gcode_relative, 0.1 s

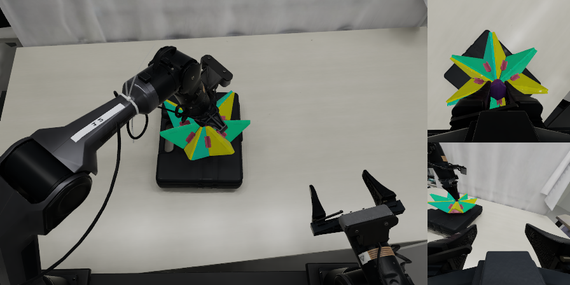R 180 -276 195, 97 13 -21, 19 -95 24, 100. L 369 -13 146, 18 -22 -96, -75 -66 1, 26. Camera -4 2 762, 44 -5 -90, -3 -100 4

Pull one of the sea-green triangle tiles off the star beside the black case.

T2 G91 G1 X0.0 Y0.0 Z0.0 A0.0 B0.0 C0.0 S0.0
